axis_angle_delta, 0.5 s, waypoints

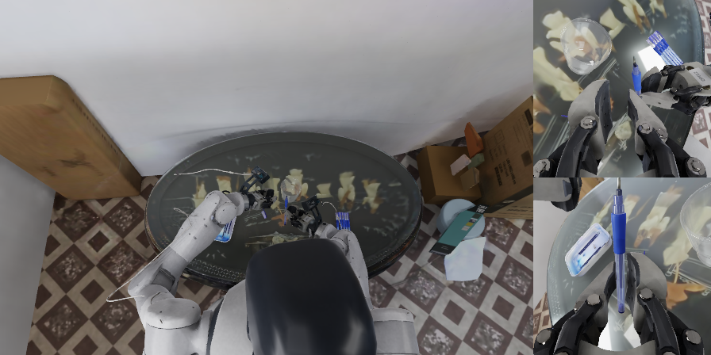R 431 -38 153, 57 77 -27, 60 -62 -51, 8. L 466 17 214, 38 -75 -54, -67 -62 40, 14. Camera 19 53 1379, 41 0 -91, 3 -100 2

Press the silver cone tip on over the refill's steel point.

right position: 0.0 0.0 0.0; rotation: 0.76 -0.60 0.25 0.1; gripper: 0.0
left position: -1.3 8.8 -4.6; rotation: 0.70 -0.27 -0.66 31.1; gripper: 1.5
